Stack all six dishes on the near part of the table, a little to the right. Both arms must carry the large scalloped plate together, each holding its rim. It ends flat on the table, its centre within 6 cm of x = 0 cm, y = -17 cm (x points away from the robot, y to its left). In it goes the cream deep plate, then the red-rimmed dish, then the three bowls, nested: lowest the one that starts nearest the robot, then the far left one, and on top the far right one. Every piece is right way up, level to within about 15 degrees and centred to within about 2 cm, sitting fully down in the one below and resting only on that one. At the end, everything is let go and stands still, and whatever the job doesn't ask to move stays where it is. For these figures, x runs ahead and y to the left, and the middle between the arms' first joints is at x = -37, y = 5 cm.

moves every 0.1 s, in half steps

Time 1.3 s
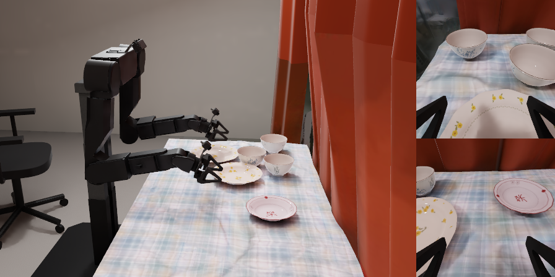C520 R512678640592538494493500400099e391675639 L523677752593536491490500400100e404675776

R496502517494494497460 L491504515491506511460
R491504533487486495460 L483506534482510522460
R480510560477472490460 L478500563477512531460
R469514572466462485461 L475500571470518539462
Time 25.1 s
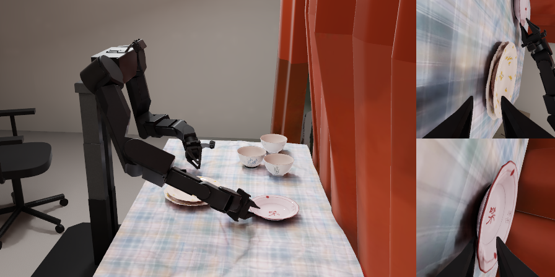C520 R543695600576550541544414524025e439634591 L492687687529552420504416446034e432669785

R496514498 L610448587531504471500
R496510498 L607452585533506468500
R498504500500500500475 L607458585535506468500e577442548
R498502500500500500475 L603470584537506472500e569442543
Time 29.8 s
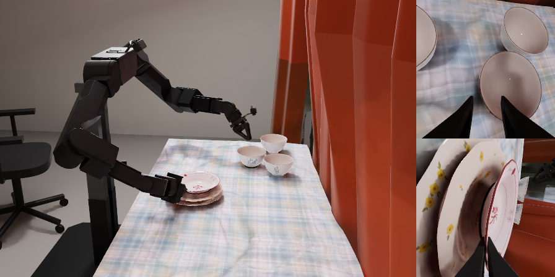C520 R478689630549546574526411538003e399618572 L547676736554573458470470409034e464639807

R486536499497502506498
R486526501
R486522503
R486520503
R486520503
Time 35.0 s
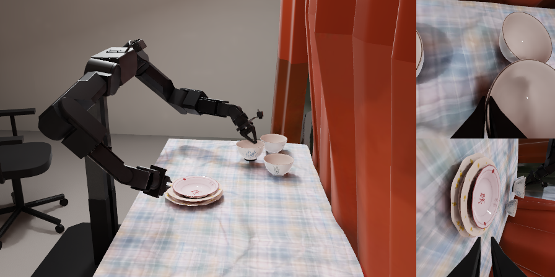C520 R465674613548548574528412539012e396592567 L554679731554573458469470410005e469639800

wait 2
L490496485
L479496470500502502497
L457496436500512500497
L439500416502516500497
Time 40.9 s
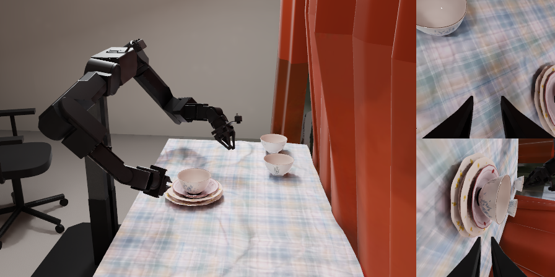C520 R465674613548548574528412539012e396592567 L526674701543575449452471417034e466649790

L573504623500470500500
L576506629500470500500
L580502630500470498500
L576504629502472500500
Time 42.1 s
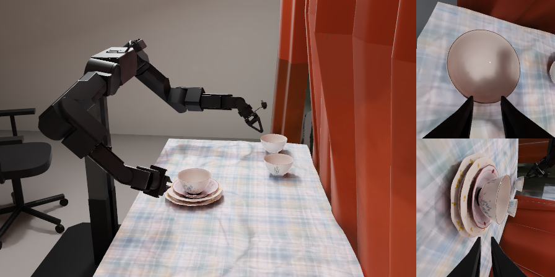C520 R465674613548548574528412539012e396592567 L567677767562574473495470405034e464639807

L549490581500486500500
L539486564500488498500
L524484538500494498500
L514482523
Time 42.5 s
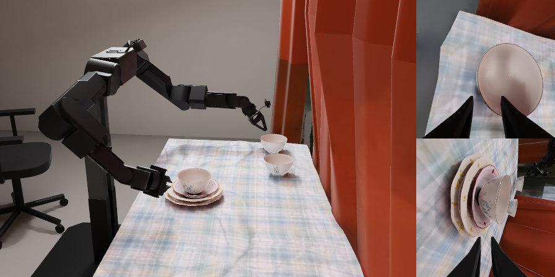C520 R465674613548548574528412539012e396592567 L571679776562575476500470405034e467636807

L511478513
L511478511
L511478511
L509482509
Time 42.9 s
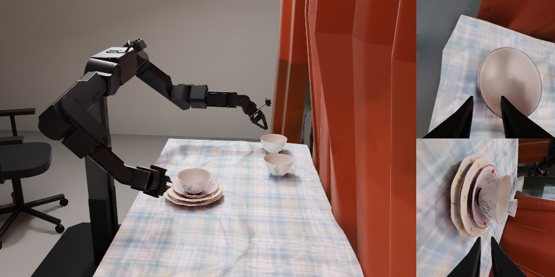C520 R465674613548548574528412539012e396592567 L572677777563574477500470405034e467635807

L505490506
L502496502
hold
hold
L512514501
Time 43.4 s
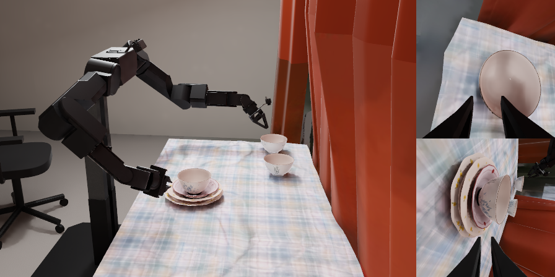C520 R465674613548548574528412539012e396592567 L573676777564574477500470405034e467635808

L524528500
L530544497
L529552485
L520554476
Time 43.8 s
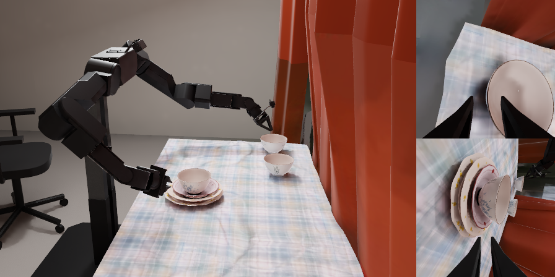C520 R465674613548548574528412539012e396592567 L579681779565572477500469405034e472633803

L514548484
L509536491
L507528489
L503518488
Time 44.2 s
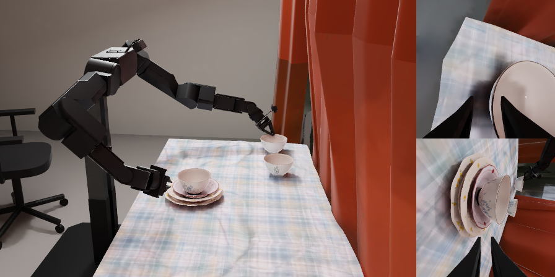C520 R465674613548548574528412539012e396592567 L581686779565573477502469405034e475632800

L499512486
L499506486
L501506486
L501506486
L499506486
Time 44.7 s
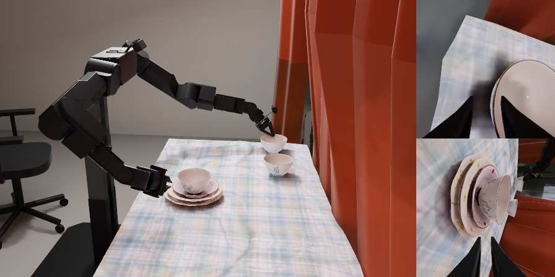C520 R465674613548548574528412539012e396592567 L582687778564574478502469405034e476632799

L499502488502502500467
L499500492502502498467
L499500494500502498482
L498502496
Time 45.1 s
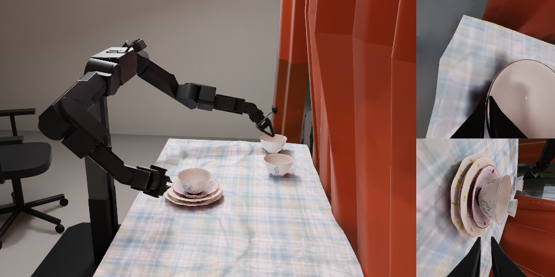C520 R465674613548548574528412539012e396592567 L582687778564573478501470405005e476632798

L498502498
hold
L500494498
L500490498
L500476500
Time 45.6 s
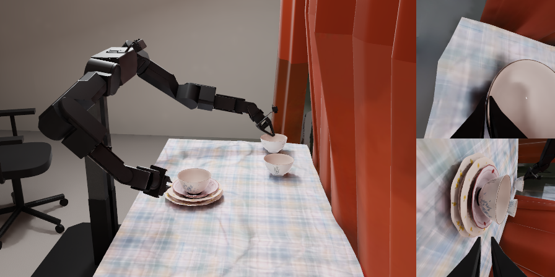C520 R465674613548548574528412539012e396592567 L582686776564573477501470405005e476632799

L500464502
L500452500
L501448506
L501464514
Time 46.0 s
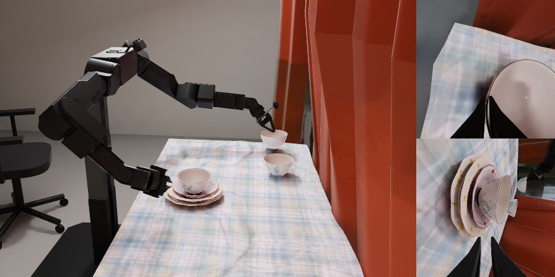C520 R465674613548548574528412539012e396592567 L582680774563574477499470404005e476632800

L501482514
L501492510
L501492510
L501492510
L501492510
L501494510
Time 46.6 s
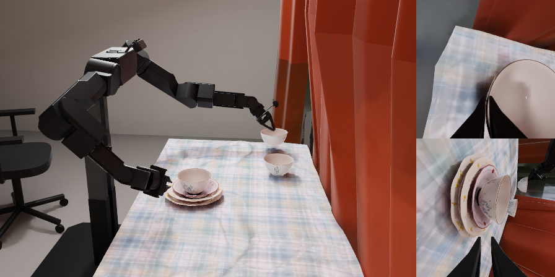C520 R465674613548548574528412539012e396592567 L582678774564573476499470405005e475631801

L501496508
L500498504
hold
hold
L490498485500502500496
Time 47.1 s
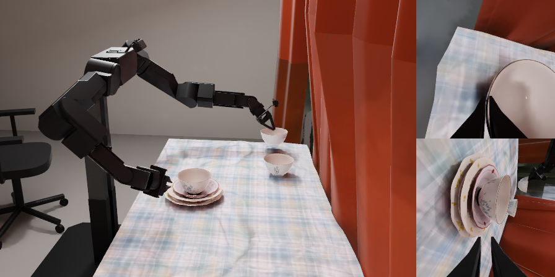C520 R465674613548548574528412539012e396592567 L582677775564573477500470405005e475632801

L479496470
L459490438500510500496
L447486413500514500496
L436478388500520496496
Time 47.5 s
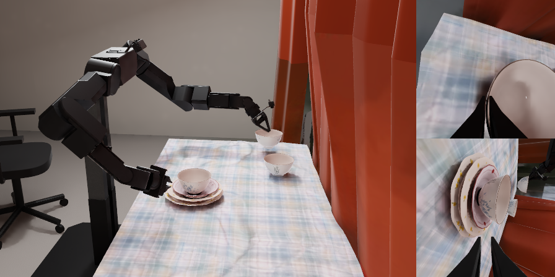C520 R465674613548548574528412539012e396592567 L573676765562574474498469405005e470637802

L428472371502524496496
L421474361502528496496
L419476358500530496496
L417478358498532498496e487538467
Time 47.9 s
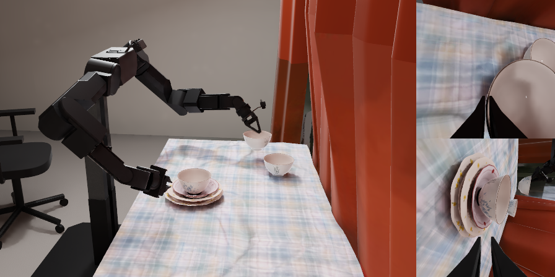C520 R465674613548548574528412539012e396592567 L559671744558574467483471406005e466642801

L415480354498534498496e490540459
L415480356496532498496
L418476366498530498496
L416478366500532498496
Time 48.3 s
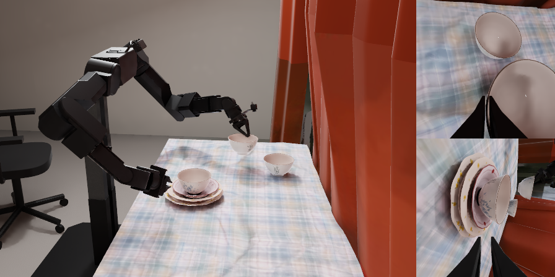C520 R465674613548548574528412539012e396592567 L545668722551574456467469411005e465647795

L413480362498532498496
L411482362498532500496
L412482364498532500496
L414480366498530498496e510522421
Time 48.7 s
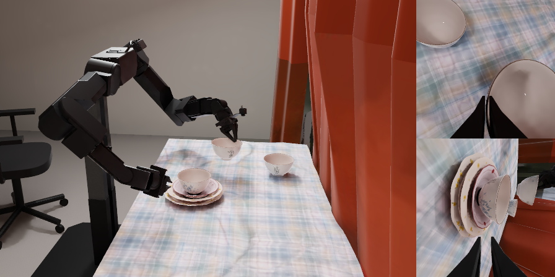C520 R465674613548548574528412539012e396592567 L527665695539575446448469420005e468651783

L416476368498528498496e511520414
L412480364496526500496
L410488369500526498496
L414500372498524500496
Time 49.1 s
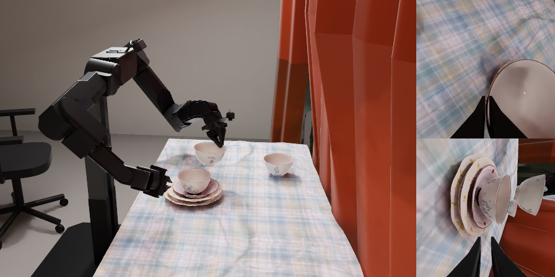C520 R465674613548548574528412539012e396592567 L513662674530574440438468429005e469654768

L421508377498520500496
L440536406502512500496
L452560429502510500496
L470574463504504502496
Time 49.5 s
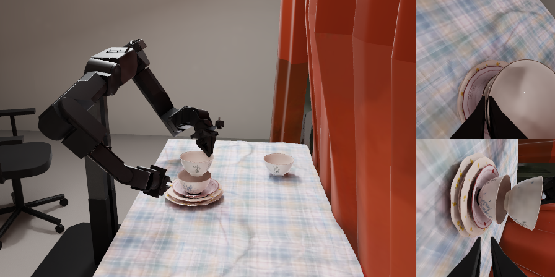C520 R465674613548548574528412539012e396592567 L501667654525573436430467436005e468656755

L480574482504500504496
L491556489
L491544491
L491536493e500500498
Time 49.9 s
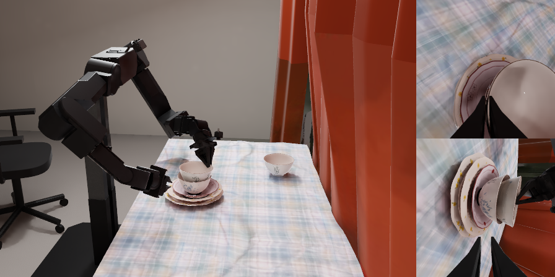C520 R465674613548548574528412539012e396592567 L500676653525573436431467436005e464658755

L491532493e502498500
L491522495
L495512494
L495508494
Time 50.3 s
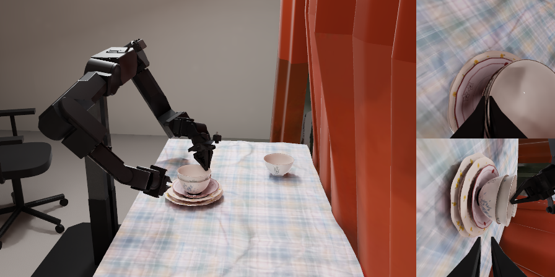C520 R465674613548548574528412539012e396592567 L498678652524573436430467436005e465658754

L495506494
L495506494
L495506494
L500506498
L498504498
hold
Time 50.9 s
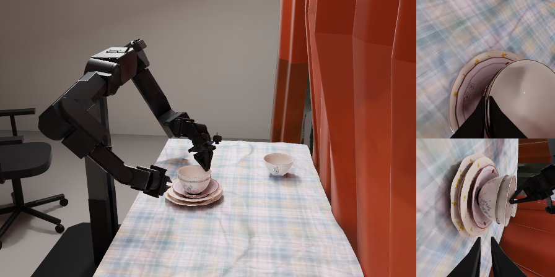C520 R465674613548548574528412539012e396592567 L499679652524574437431467436005e465658754

hold
hold
L500502500502502500514
L500500500502502500510
L500500500500500500507
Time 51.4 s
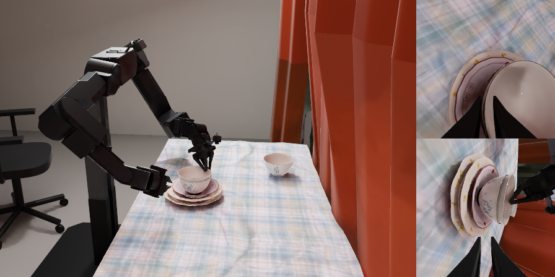C520 R465674613548548574528412539012e396592567 L498679652524573436430467436015e465658754

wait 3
L500494504
L501488506
L501476510
L503466510
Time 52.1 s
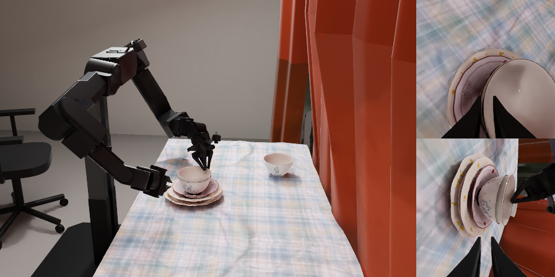C520 R465674613548548574528412539012e396592567 L497678652523574437430467436014e465658754

L516462520
L525462530
L547466545498492498520
L566474555498486498520
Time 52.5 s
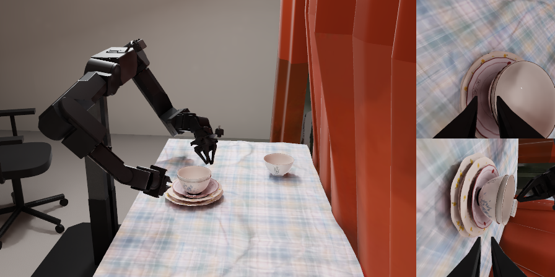C520 R465674613548548574528412539012e396592567 L500673657523574437430467436023e467657758

L586482570500480496511
L601488582500474496500
L612494589500468498500
L620502594502464498500
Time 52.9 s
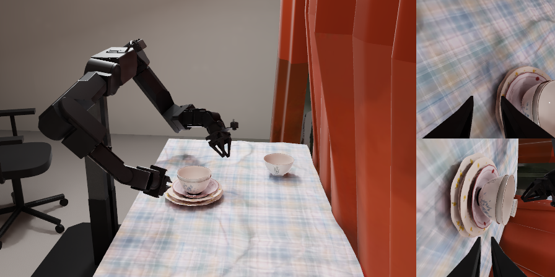C520 R465674613548548574528412539012e396592567 L520672673535574442443468424034e469654767

L618506592502462498500
L620506594502460500500
L618508594502460500500
L618506594500460498500
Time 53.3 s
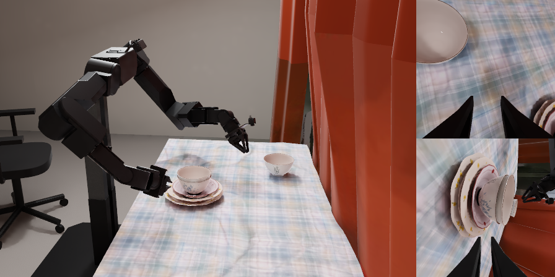C520 R465674613548548574528412539012e396592567 L542673689550573454464470412034e472651770

L617508597500464500500
L615510599502466502500
L606508592502472500500e522476500
L591508579500478500500e520478498
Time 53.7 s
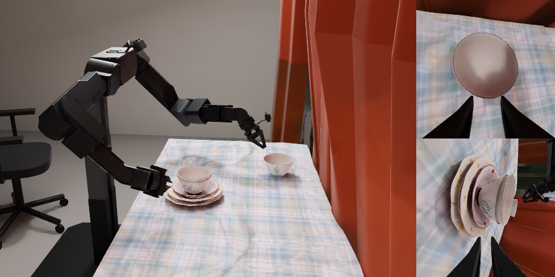C520 R465674613548548574528412539012e396592567 L561674703558573464479470407034e476646771

L565510562500482502500
L547506545502488502500
L527498523500494500500
L511498511
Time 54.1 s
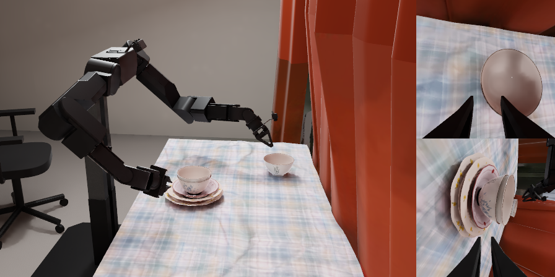C520 R465674613548548574528412539012e396592567 L570676713561574470487472405034e479643771

L505498506
L504498504
L504498504
L504496504
L502496504
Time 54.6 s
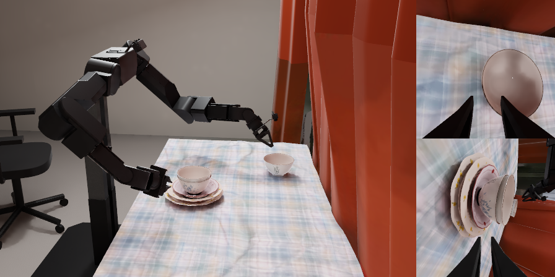C520 R465674613548548574528412539012e396592567 L571676713560574470488471405034e479643771

L502496502
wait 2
L514512495
L525526491
L529542489
